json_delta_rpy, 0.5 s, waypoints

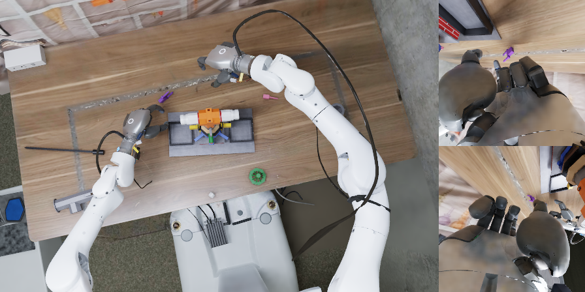R 708 -39 236, -3 22 -98, -95 -31 -4, 48, tips -55 -130 241, -52 -191 240, -11 -127 172, 11 -127 167, 23 -134 139. L 641 149 87, 12 -49 -86, 98 18 4, 31, tips -72 144 220, -73 187 221, -32 148 127, -13 151 125, 2 166 111. Camera 290 20 1384, 16 -3 -99, -21 -98 0

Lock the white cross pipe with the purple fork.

{"right": {"position": {"x": 0.1, "y": -0.2, "z": 0.2}, "rotation": {"roll": 0.1, "pitch": -0.1, "yaw": 0.0}, "grip": 0.52, "thumb": {"thumb_x": 0.2, "thumb_y": -0.3, "thumb_z": 0.0}, "index": {"index_x": 0.2, "index_y": 0.5, "index_z": 0.0}}, "left": {"position": {"x": 86.1, "y": 14.0, "z": -26.2}, "rotation": {"roll": -1.3, "pitch": 1.6, "yaw": 14.5}, "grip": 0.35, "thumb": {"thumb_x": 0.4, "thumb_y": 0.6, "thumb_z": -0.1}, "ring": {"ring_x": 0.0, "ring_y": 0.1, "ring_z": -0.1}}}
